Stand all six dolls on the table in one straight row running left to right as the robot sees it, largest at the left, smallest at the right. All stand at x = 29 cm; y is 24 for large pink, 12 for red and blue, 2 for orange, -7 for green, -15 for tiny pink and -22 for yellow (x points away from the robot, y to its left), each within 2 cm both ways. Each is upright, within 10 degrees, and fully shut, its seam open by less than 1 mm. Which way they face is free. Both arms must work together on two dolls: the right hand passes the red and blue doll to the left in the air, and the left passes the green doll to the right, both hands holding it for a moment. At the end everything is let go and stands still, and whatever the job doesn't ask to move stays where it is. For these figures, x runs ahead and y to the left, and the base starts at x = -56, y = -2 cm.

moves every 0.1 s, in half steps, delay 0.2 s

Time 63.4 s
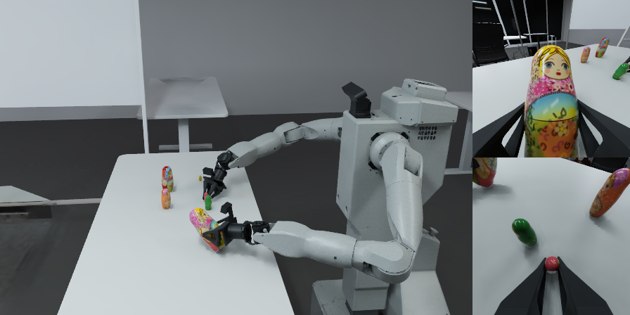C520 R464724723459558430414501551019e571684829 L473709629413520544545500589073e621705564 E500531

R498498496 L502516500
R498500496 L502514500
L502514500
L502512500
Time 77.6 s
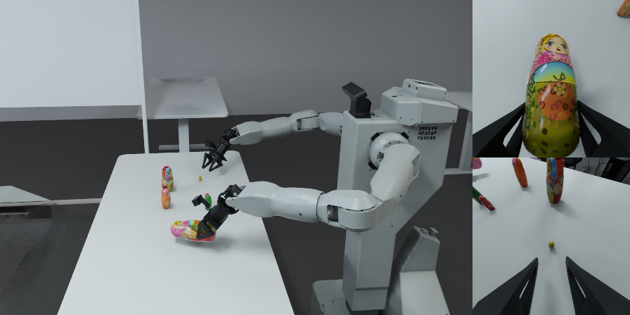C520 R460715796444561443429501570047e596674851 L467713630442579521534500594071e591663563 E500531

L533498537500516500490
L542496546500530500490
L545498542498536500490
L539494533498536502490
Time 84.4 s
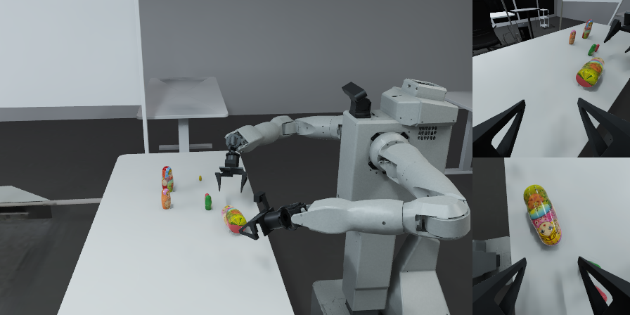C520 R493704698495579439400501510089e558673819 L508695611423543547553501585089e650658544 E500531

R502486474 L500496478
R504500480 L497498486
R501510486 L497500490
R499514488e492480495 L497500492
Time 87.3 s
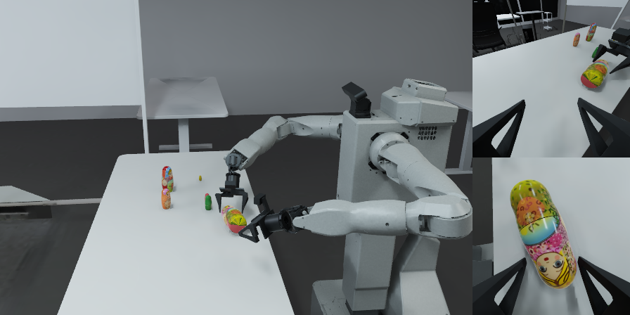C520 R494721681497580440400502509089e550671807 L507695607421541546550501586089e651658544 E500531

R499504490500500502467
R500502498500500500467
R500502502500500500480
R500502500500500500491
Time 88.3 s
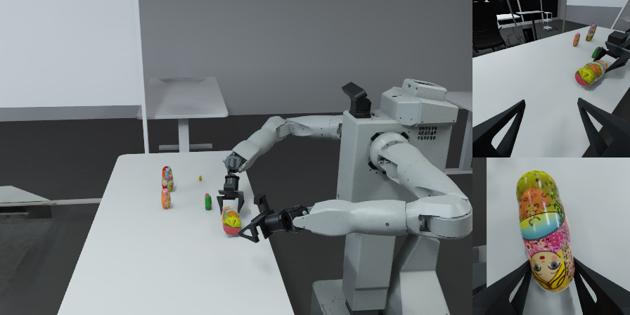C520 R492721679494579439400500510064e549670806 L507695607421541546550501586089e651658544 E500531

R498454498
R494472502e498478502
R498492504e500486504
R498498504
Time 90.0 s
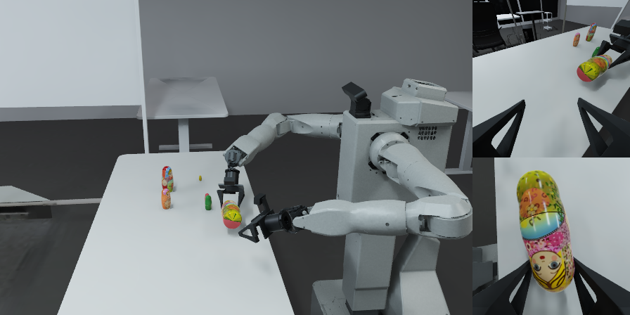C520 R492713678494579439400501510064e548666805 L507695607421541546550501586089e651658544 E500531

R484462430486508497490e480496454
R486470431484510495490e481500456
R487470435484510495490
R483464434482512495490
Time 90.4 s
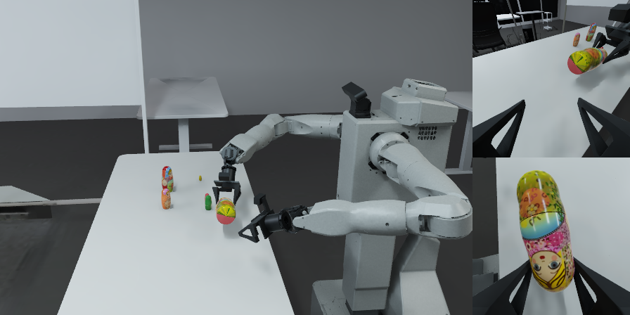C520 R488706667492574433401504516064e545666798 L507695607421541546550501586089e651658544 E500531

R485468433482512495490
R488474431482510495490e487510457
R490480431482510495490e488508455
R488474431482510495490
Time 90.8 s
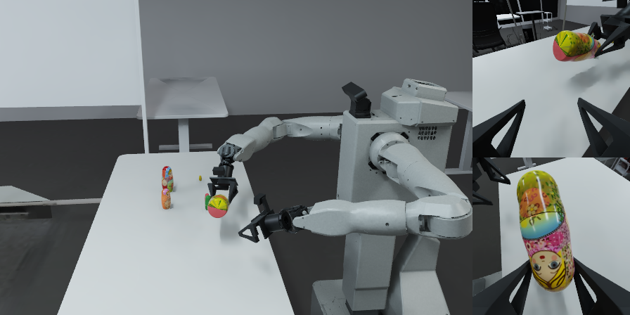C520 R483696655487564424403509524064e543669790 L507695607421541546550501586089e651658544 E500531

R486462429480510496490
R488468429480510494490
R498488454488506495490
R499498460492504495490e494500471
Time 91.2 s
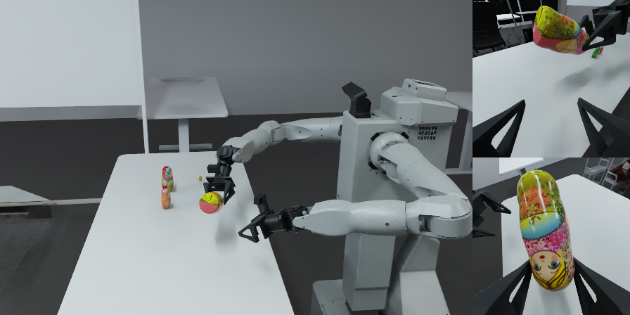C520 R478688642481554418406515531064e541671783 L507695607421541546550501586089e651658544 E500531

R493494459492504497490e492496469
R485482461492506499490
R497478466492502499490
R502486470
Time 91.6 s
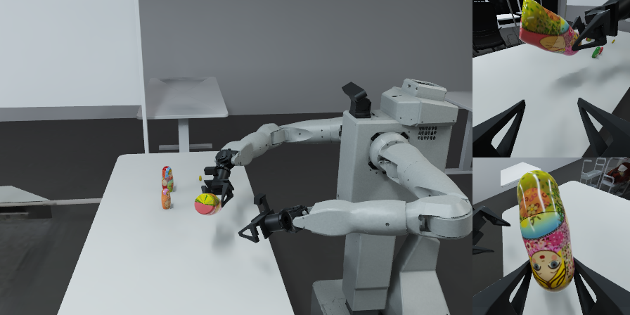C520 R476688636479551416408519535064e540672777 L507695607421541546550501586089e651658544 E500531

R500498474
R498498476500502500490
R502496478
R502496480e495488486
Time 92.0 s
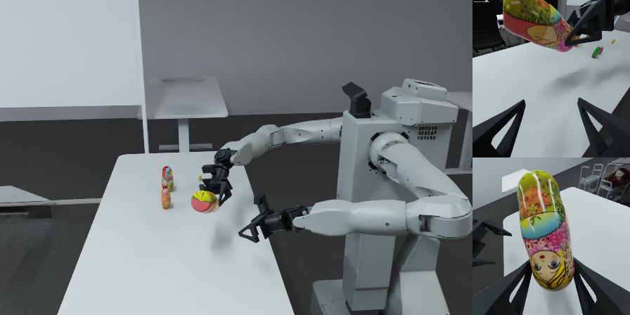C520 R475686632478549416408520535064e539671773 L507695607421541546550501586089e651658544 E500531

R502494478498498498490e495486486
R498490480
R499488484
R503494488501492514490
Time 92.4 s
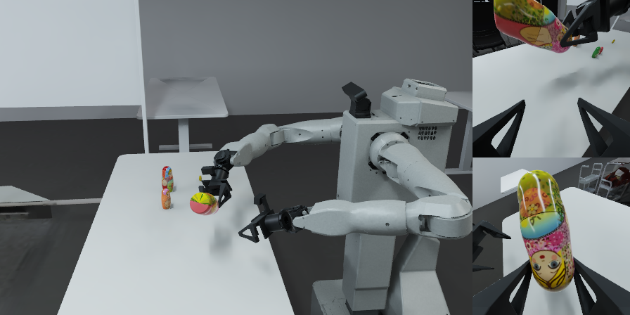C520 R475685629478549416409520535064e538670770 L507695607421541546550501586089e651658544 E500531

R505498492506484529490
R502498496515470557490
R500494498512474547490
R496482500515466559490
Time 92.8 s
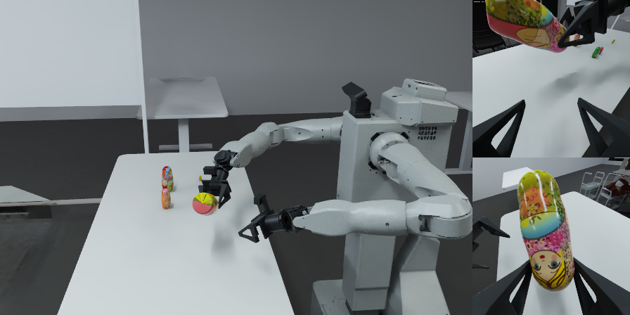C520 R475687627478548415403499524064e538665770 L507695607421541546550501586089e651658544 E500531

R496484500519454584490
R498492502526448596490e498462502
R498484498522448596490e500482500
R502490496524444600490
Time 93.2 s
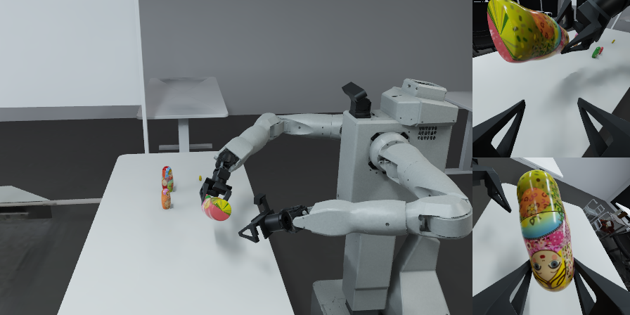C520 R475686628478549416414449493064e537656770 L507695607421541546550501586089e651658544 E500531

R502508500529442607490
R502500498529442607490e500490498
R503478492527440607490e500506496
R505488490527436613490e500508496
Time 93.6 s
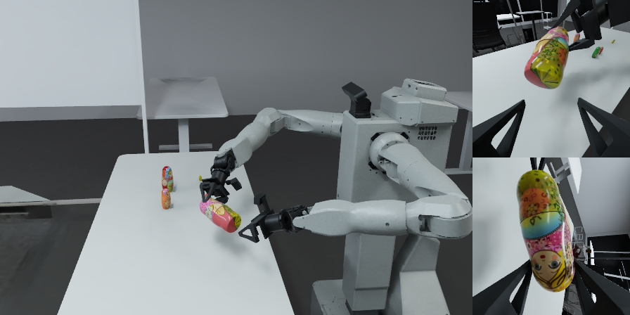C520 R474686629477549416468414459063e537651771 L507695607421541546550501586089e651658544 E500531

R504514498534430623490
R506520498539426632490
R508510499543422640490e500490494
R509486493540414648490e500490494
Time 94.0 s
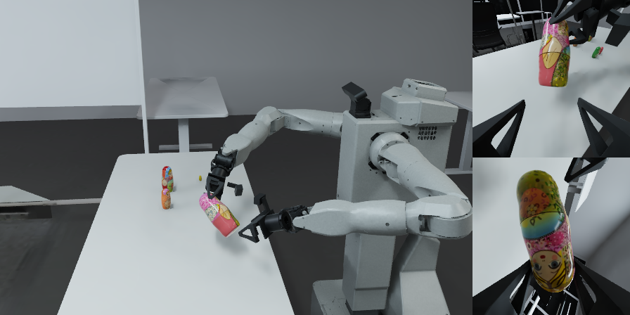C520 R474687628476547415529420448063e537649771 L507695607421541546550501586089e651658544 E500531

R508490495537424631490e500502498
R508512501539432618490
R508518503531448589490
R508508501521464560490e500518500
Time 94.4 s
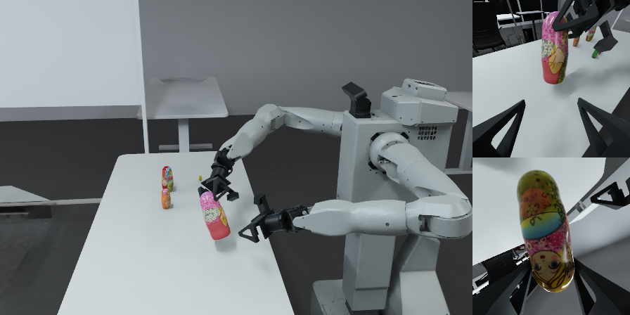C520 R475683627477545414576453455063e537646770 L507695607421541546550501586089e651658544 E500531

R503484492508482529490e498536502
R502490494497494508490e498534504
R495528508
R495524510
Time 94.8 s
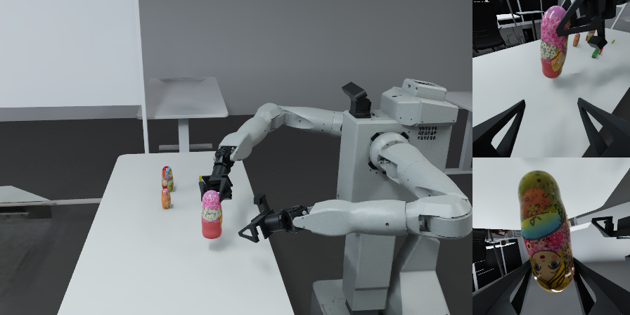C520 R477680625479546413592480467063e537646769 L507695607421541546550501586089e651658544 E500531

R498504502
R498494498
R498494498
R498496498
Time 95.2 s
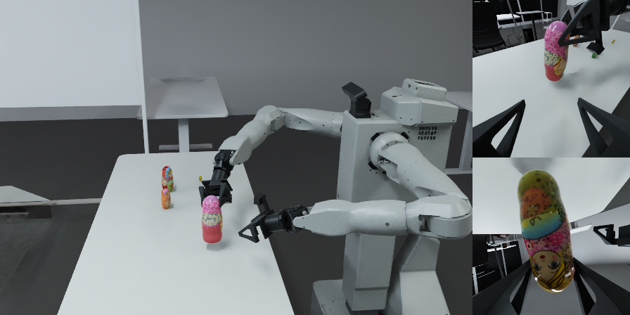C520 R476685627479548415592479466063e537648770 L507695607421541546550501586089e651658544 E500531

hold
hold
hold
hold
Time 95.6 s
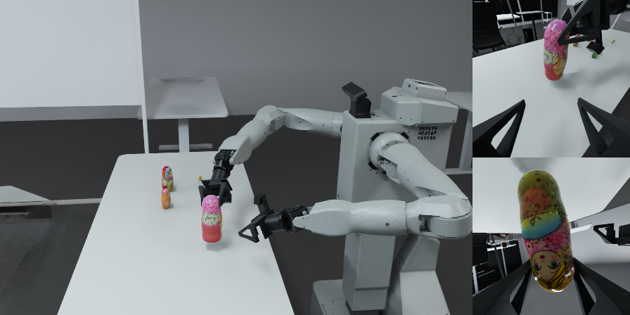C520 R476685627479547414592479466063e537648770 L507695607421541546550501586089e651658544 E500531

R500508498
R500516498
R500532498e500554500
R498544500502500498490e500570498
R502554502502502494490
R501562508506502495490
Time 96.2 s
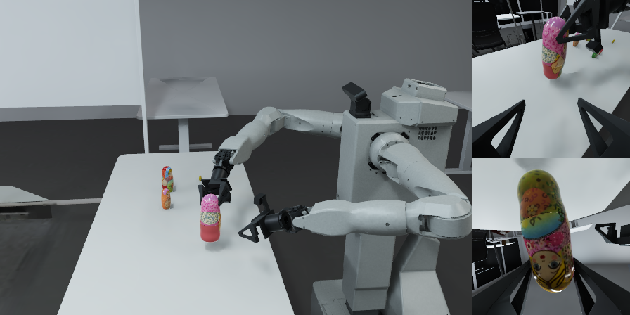C520 R476683625478545413592481467063e537652769 L507695607421541546550501586089e651658544 E500531

R502540504e504548500
R500518500e504548498
R500520500
R502542506
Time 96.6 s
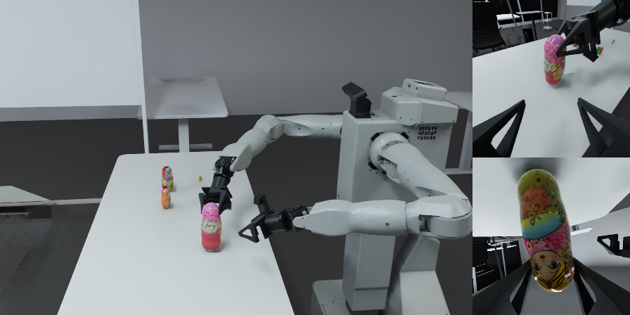C520 R476689625478546414592481466063e537660769 L507695607421541546550501586089e651658544 E500531

R502534506
R502524502e504532500
R500520504e504532498
R502520502
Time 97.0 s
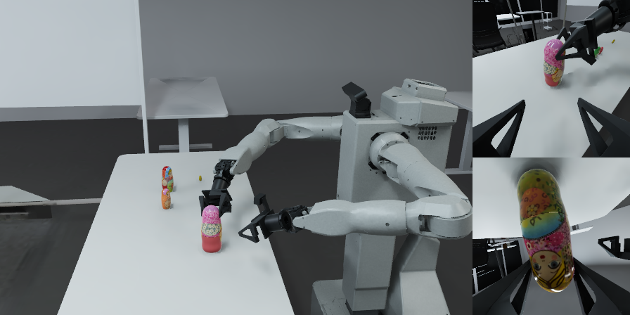C520 R476694626478548415592481466063e537665769 L507695607421541546550501586089e651658544 E500531

R502526504
R500516504
R502514504
R502514504
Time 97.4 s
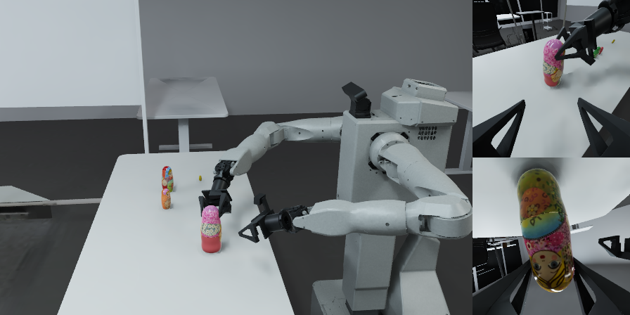C520 R476695626478546414592480466063e538667769 L507695607421541546550501586089e651658544 E500531

R502512504
R502510504
R502510502
R502510502
R502510502
R500508502
R500508502
R500508502
R500506502
R500506502
R500506502
R500506502
R500506502
R500504502
R500504502
R500504502
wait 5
R500504502500500500527
R502502502500500500527
R503498510500500500524
R501466510494500502506
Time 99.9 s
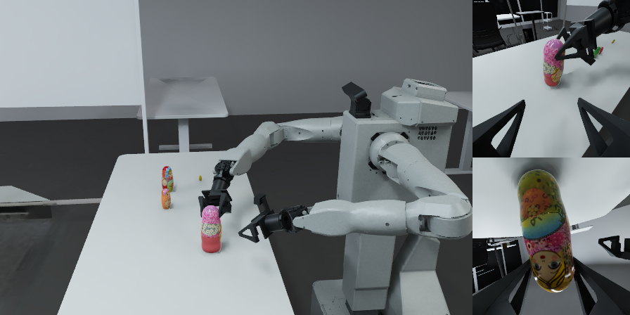C520 R476699627479550416591480465084e538667770 L507695607421541546550501586089e651658544 E500531

R503444518494500503500
R504434524494500505500e503488534
R506436527494498505500e505490537
R504444528494500503500
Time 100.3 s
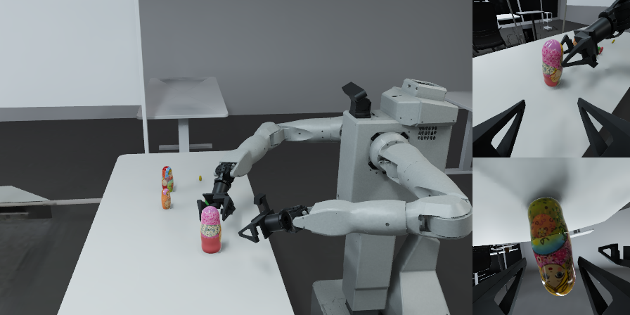C520 R477698632479551416591479464089e539669774 L507695607421541546550501586089e651658544 E500531

R503462516494500503500
R505454510497496514500
R507442509500492524500
R510428501501488532500
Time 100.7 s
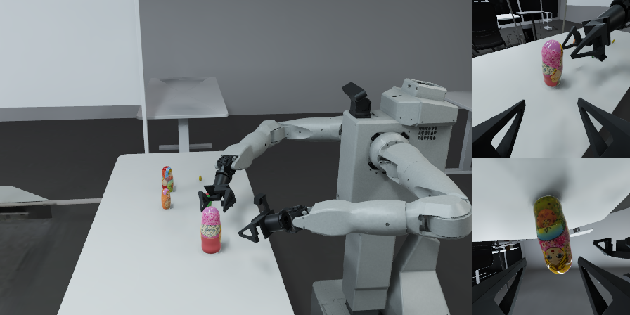C520 R477696638478551417591481464089e539667780 L507695607421541546550501586089e651658544 E500531

R500410496499488534500
R499422490491500509500
R503444488485512483500
R505468488476532446500
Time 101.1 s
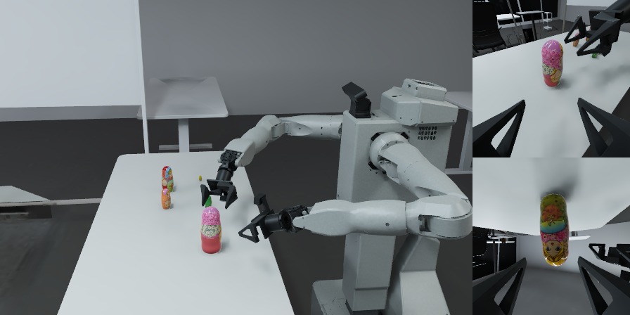C520 R478688640474550418595496468089e540664782 L507695607421541546550501586089e651658544 E500531

R507488491470548419500
R509490489464554405500e514592479
R511488487464554405500e514586475
R513484485470540425500e510560477
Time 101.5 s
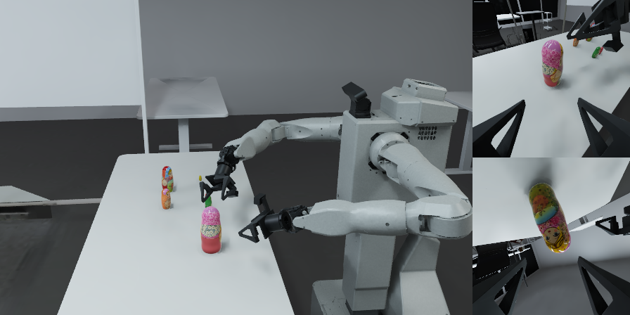C520 R477686641472550418572454448089e541671781 L507695607421541546550501586089e651658544 E500531

R511480483468544421500e510556475
R505480484478530448500
R503478486477536442500
R501474488470550421500
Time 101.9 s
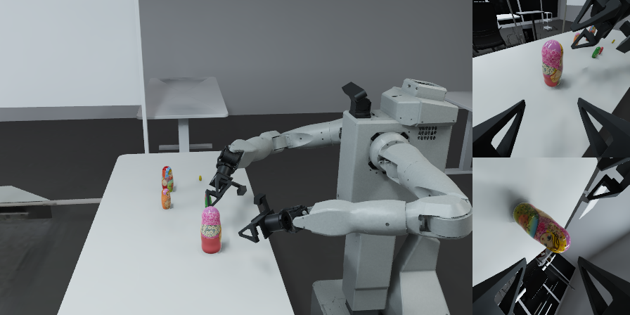C520 R478687640475550417526421444089e543683778 L507695607421541546550501586089e651658544 E500531

R499468488465558411500
R503484488467556409500
R505490486467556407500
R507488487467556407500
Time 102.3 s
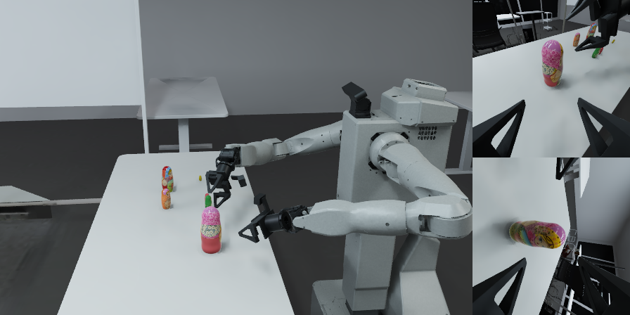C520 R477686640474550417457417464089e546693773 L507695607421541546550501586089e651658544 E500531

R507484489467554407500e530568432
R507484489468554405500e537574417
R509490485468554403500
R513494483476540426500
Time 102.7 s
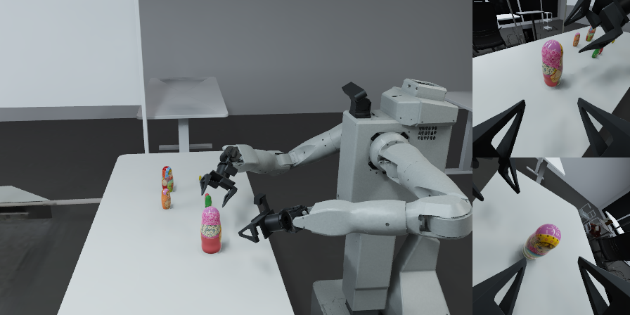C520 R477684641473549417408461507089e551705763 L507695607421541546550501586089e651658544 E500531

R516492481484526449500
R509488489492512475500
R493476507498506494500
R480464518500506502500
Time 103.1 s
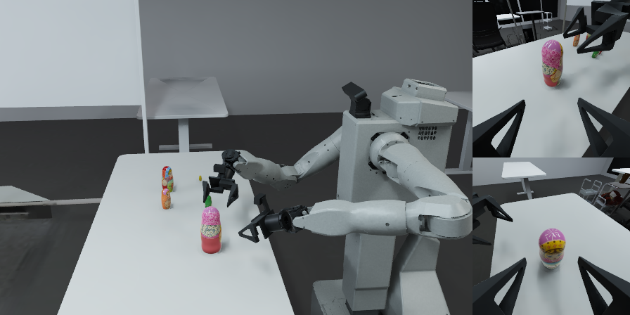C520 R482689635478549416403501526089e557714754 L507695606421541546550501586089e651658544 E500531

R491472509
R498478504
R498480502
R496482502
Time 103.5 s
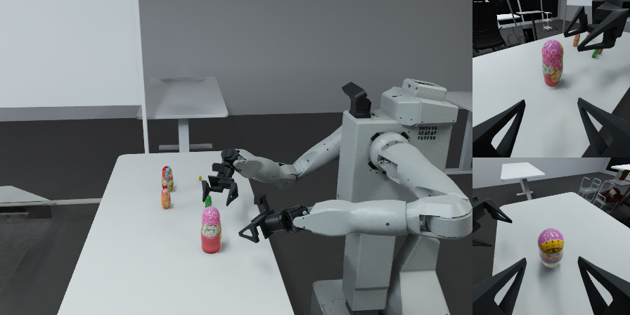C520 R479686638475549416404500529089e555712755 L507695606421541545550501586089e651658544 E500531

R498486502
R500492502
hold
hold
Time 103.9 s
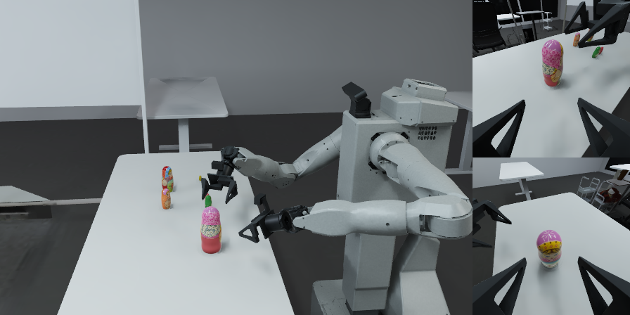C520 R478684639474549417404499529089e555712755 L507695606421541545550501586089e651658544 E500531

hold
R498506528 L504488500
R498510554 L508476499
R494514578500504500500 L509472507
R485522589502506498500 L507466517
R491524582502506498500e509502579 L504468524500502500500
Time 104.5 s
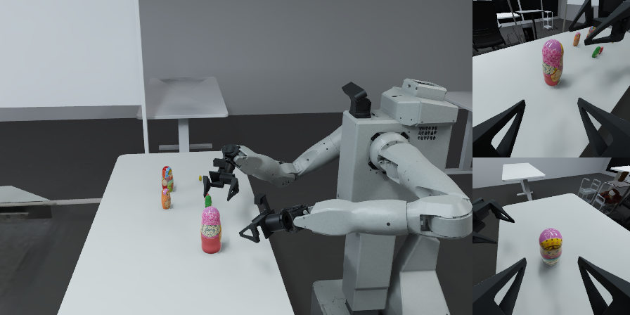C520 R479683645474548416404499529089e556712761 L508693606421542545550500587089e652658544 E500531

R494520578502506498500e510500577 L497480536498504500500
R493514580502508500500 L490488543498506500500
R491514580502508500500 L488492553500508500500
R494520578502510498496 L487494557500510500500
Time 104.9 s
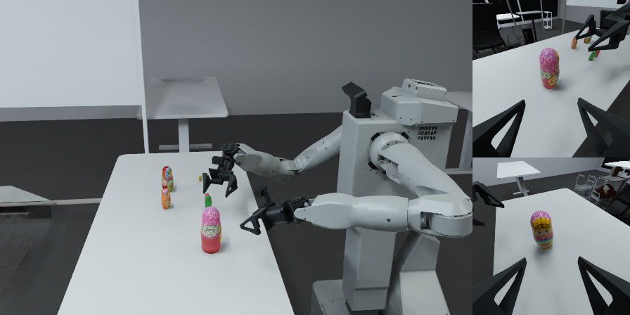C520 R477686660471549418406500533089e558713774 L508689611422542546551501586089e650658544 E500531

R493524580502512496500e517490582 L486498553500510500500
R493520582504512498500 L484500551498510500500
R489516583504512500493 L484504551498510498496
R491516580504512500493 L484504553498510498500
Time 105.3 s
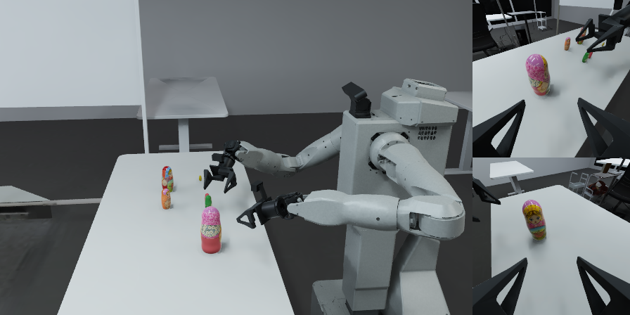C520 R477689675466550420408501539085e561713787 L506689621425543551557500582089e643659544 E500531

R498520576504510498500e524488568 L482504549498510500500
R495520580504510498494 L482506549500512500500
R491518584502512498494 L480508547500512500500
R491518580502512498500 L480508547498510500500
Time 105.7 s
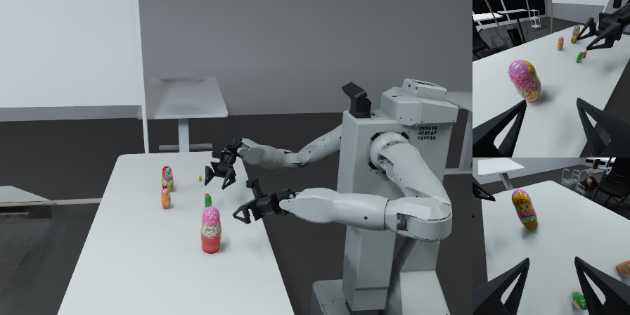C520 R476692689461552424411501546076e565712799 L502690631430544556562500578086e634661545 E500531

R498524574502510498493e528476571 L482508549498510500492
R498524574502510496493e528466579 L482510551498512498492
R493516586504512498500 L482510547498510498500e457524514
R484500591504514502494 L482512547498510500500e456526516
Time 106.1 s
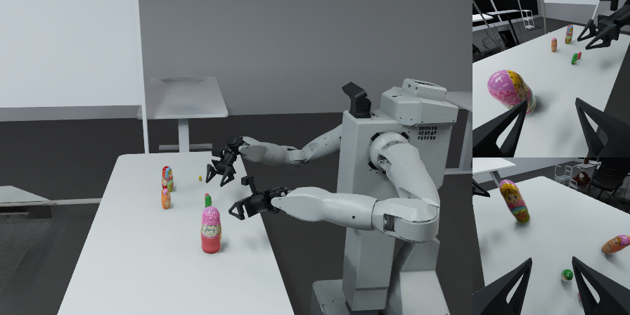C520 R476697702458554427414504552065e571710810 L499691639434544560568501574077e626664547 E500531

R491506580502512502494 L484520551500512498500
R498522572502510498500e533466565 L486532551500510496500
R498530574502510496493e532456569 L484524549498510496492
R493516588504512498493 L484516547498512498492
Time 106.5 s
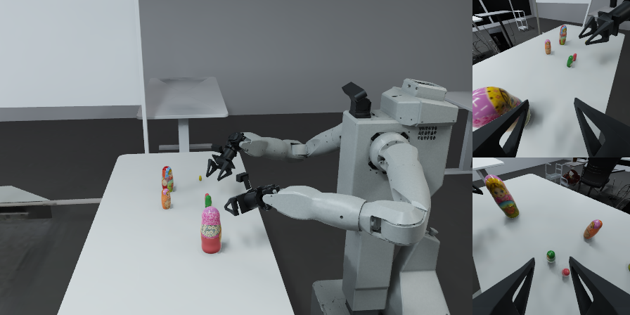C520 R473697717451554432419502559059e577705821 L495693648438545564572501569077e618667550 E500531

R482494591504514504500 L482512545498510500500
R491504580502512502494 L482512547500510500500
R498524574502510498494e536462551 L482512551500512500500
R500530574502510496500e534456551 L480514547498510500500
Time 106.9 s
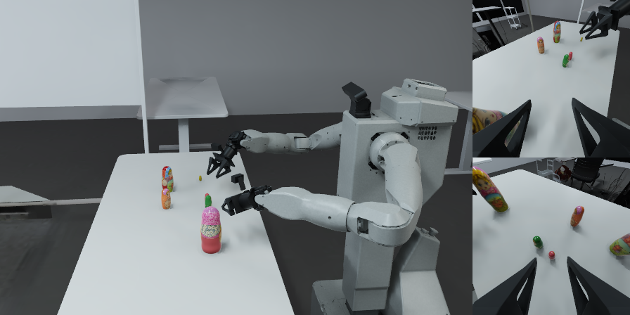C520 R471697734446556437424500566049e583698832 L492696656443546568577501564069e610670554 E500531

R493516586504512498500 L480512547498510500496
R483492587504514504500 L482512549498512498500e457522529
R489506579502512500500 L480512547500510500500e457524529
R496524576502512496500 L482518549500510498500
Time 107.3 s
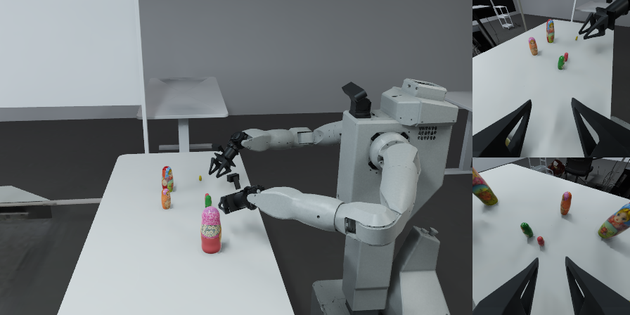C520 R471700747442557441429500570046e589693840 L488699664449548571582501558065e602672558 E500531

R495526580502512496500e533466535 L486524549498510498500
R493520580502512498500e531460535 L482520547498510498500
R489510585504512500500 L484514549500510498500
R485500585504512502500 L480512547500510500500
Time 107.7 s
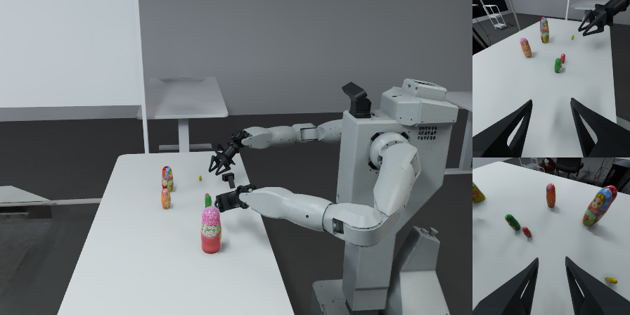C520 R471707760441560446434502575046e595688845 L485702673454548575585501552065e594675563 E500531

R489508579502510500500 L482514545498510500500
R492516578502508500500 L480514547498510500500
R493522580502508498500 L480514549500508500500e465522537
R494520578502506498500 L480512547500506500500e467524537
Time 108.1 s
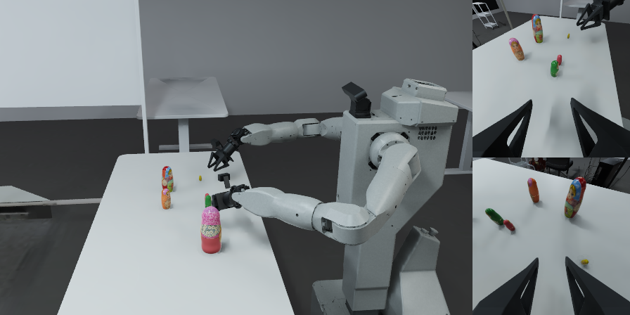C520 R468706775436560451439500580046e600683850 L481706681459549577588500547065e587677569 E500531

R490520575 L486520549
R488520569502504500500 L486524543498504498500
R489518559 L489522537
R492516546 L490514529
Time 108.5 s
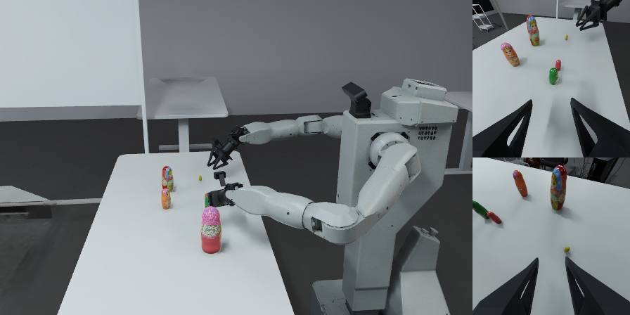C520 R466710789435561454442500581046e603681852 L477707689461549578590501544065e581680575 E500531

R496510526 L495506518
R493510511 L493508515
R490514501 L491512515
R488514497 L490514519
